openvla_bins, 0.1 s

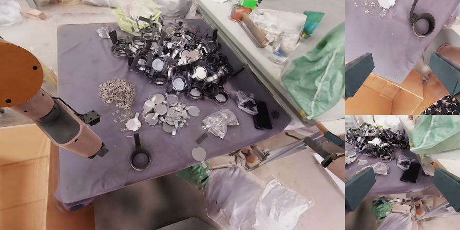R 448 73 478, -28 -57 77, 96 -16 24, 78. L -206 69 404, 2 46 89, 78 55 -30, 76. Camera 575, 13 -54 -83

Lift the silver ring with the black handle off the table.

128 128 128 128 128 128 255 142 123 137 128 142 145 236
